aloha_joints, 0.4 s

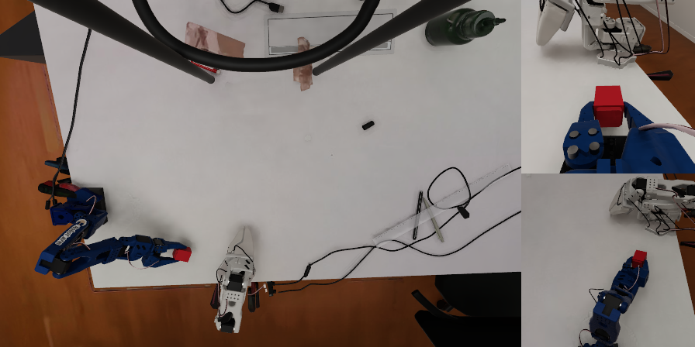R joints 29 4 61 -35 104, 231 -122 47, 76 -43 -50, -40 -90 17, 30. Camera 448 292 767, 0 -25 -97, 100 0 0
[0.514, 0.068, 1.062, -0.614, 1.816, 0.26]

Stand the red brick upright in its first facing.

[0.509, -0.095, 0.855, -0.031, 1.982, 0.00]
